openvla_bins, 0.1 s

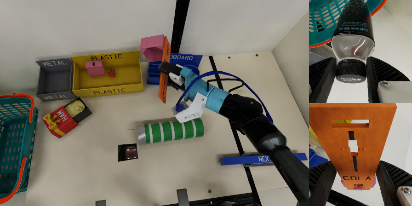R 34 -87 547, -73 -47 50, -34 -38 -86, 56. L -581 -13 552, -17 -24 96, -89 -39 -25, 39. Camera 706, 2 -42 -91

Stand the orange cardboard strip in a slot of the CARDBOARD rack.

128 128 128 128 128 128 45 130 136 145 124 139 119 0
